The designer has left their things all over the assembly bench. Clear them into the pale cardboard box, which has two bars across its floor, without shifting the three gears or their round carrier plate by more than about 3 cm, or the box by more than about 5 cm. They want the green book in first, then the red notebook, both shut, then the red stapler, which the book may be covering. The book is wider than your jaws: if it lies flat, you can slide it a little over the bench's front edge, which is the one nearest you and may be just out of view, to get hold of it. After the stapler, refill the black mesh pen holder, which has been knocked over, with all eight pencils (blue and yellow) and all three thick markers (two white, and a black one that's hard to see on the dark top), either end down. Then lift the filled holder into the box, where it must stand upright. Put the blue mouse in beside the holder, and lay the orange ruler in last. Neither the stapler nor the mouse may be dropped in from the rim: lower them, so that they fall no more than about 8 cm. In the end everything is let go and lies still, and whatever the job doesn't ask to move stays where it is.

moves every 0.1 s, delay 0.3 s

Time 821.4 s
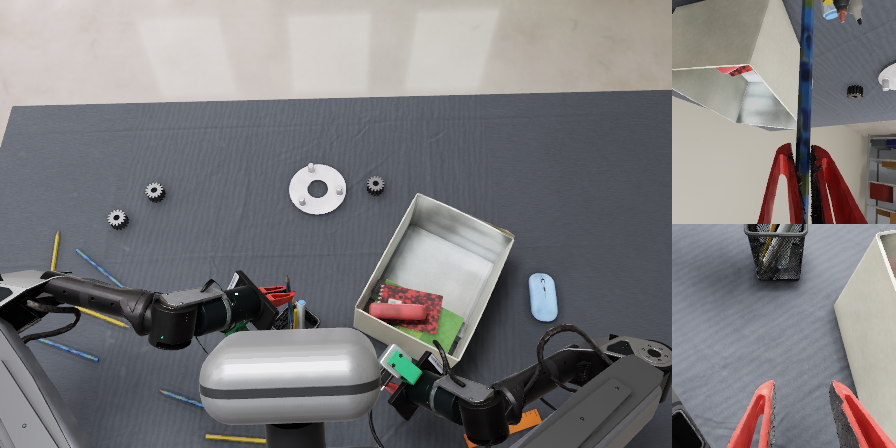C565 R522762301450576540562499579030 L478740332561568540434516574006

L498519498
L497515499
L497515499
L497516501
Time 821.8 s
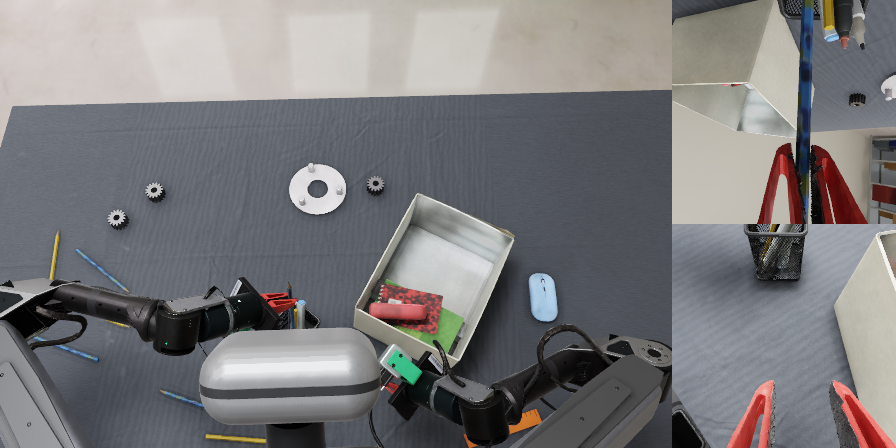C565 R522762301450576540562499579030 L479746330562568540435516574006

L496518500
L496519500
L496519500
L496520501
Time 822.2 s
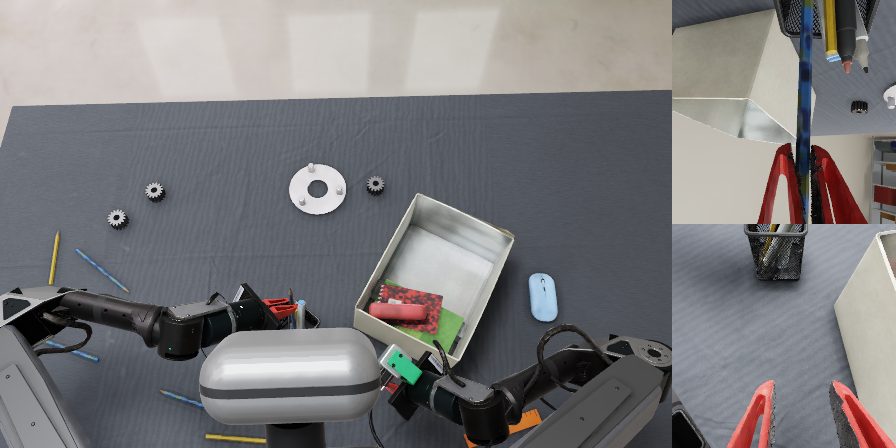C565 R522762301450576540562499579030 L479751329562568539436516575006

L495520501
L495516501
L495515501
L495516501
